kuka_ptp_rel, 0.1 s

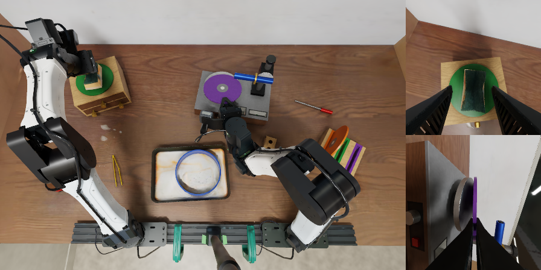R joints 36 112 40 59 26 -84, 426 -38 117, 97 14 -21, 21 4 98, 5. L joints 20 125 115 -44 4 5, 530 441 169, 56 15 -82, 25 -97 0, 65. Camera 64 35 786, 34 0 -94, 0 -100 0

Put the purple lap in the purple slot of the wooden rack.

R: PTP_REL {A1 -0.01, A2 -0.10, A3 -0.24, A4 0.44, A5 -0.25, A6 -0.19}
R: GRIP(0.0)
L: GRIP(66.7)
